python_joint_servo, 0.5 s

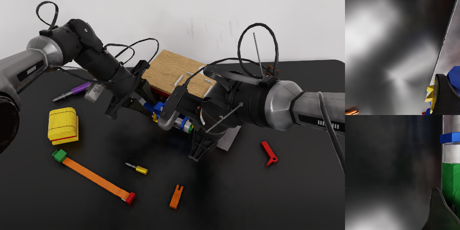R joints 42 111 -76 -18 39 -6, 364 -37 61, 37 6 -93, 82 -50 29, 28. L joints -14 131 -105 -36 69 -52, 436 86 68, -5 -55 -83, 82 -50 28, 21. Camera 14 19 567, 62 2 -78, -1 -100 -3
right.servo_j([0.739, 1.938, -1.331, -0.309, 0.676, -0.097])
right.gripper.move(0.028)
left.servo_j([-0.242, 2.281, -1.828, -0.622, 1.198, -0.901])
left.gripper.move(0.021)

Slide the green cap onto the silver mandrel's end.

right.servo_j([0.739, 1.935, -1.331, -0.306, 0.674, -0.099])
right.gripper.move(0.043)
left.servo_j([-0.246, 2.278, -1.823, -0.623, 1.196, -0.902])
left.gripper.move(0.033)
